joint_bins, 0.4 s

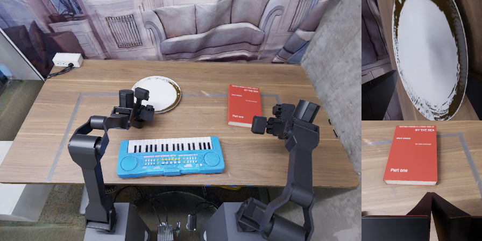R joints -27 68 55 -34 -16 -14, 317 -360 175, 70 -5 -71, -10 -99 -3, 0. L joints -7 115 60 21 14 99, 509 148 45, 77 -34 -54, -49 21 -84, 71. Camera -114 10 822, 56 -3 -83, -1 -100 3

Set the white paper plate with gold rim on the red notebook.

123 125 126 128 124 124 2 128 128 128 127 128 128 0
